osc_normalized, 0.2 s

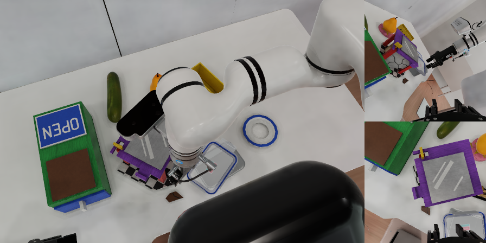R 244 -7 153, 0 0 -100, 47 -88 0, 41. L 178 241 224, -5 -93 -37, -51 -29 81, 42. Camera 99 56 767, 38 -15 -91, -36 -93 0

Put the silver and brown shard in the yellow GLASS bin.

[-0.067, 0.140, -0.222, 0.002, 0.001, 0.001, -0.32, 0.000, 0.000, 0.000, 0.000, 0.000, 0.000, -0.36]
